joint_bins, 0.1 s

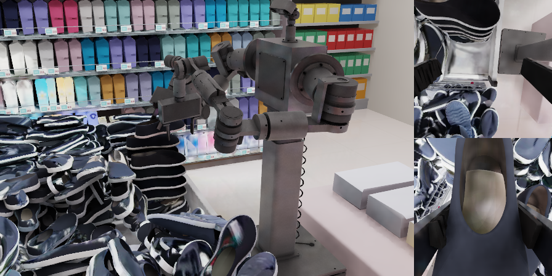R joints 152 -104 -99 -80 -12 113 3, 549 -61 485, 53 21 -82, 37 -93 0, 53. L joints -1 79 -14 -76 -93 96 3, 481 99 488, -8 -27 -96, -99 -7 10, 96. Camera 943 1675 1068, -32 -88 -34, -94 34 0

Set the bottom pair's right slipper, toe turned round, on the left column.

134 127 121 135 125 130 146 33 127 127 127 127 127 129 128 253
